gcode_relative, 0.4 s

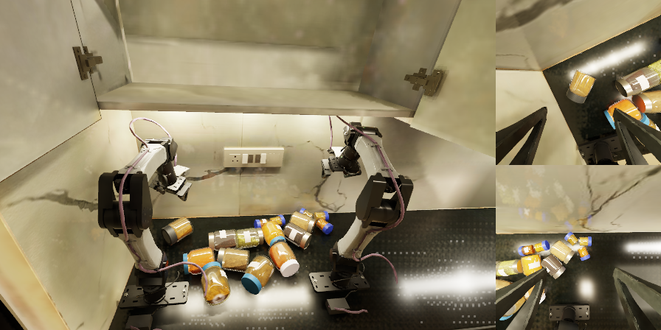R 276 -359 316, 47 -2 -89, -1 -100 1, 90. L 276 283 235, 30 -6 -95, -41 -91 -7, 90. Camera -455 107 758, 87 -13 -47, -11 -99 6

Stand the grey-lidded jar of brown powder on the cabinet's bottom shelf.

T2 G91 G1 X-16.2 Y33.7 Z-75.0 A0.7 B6.8 C-12.0 S89.6
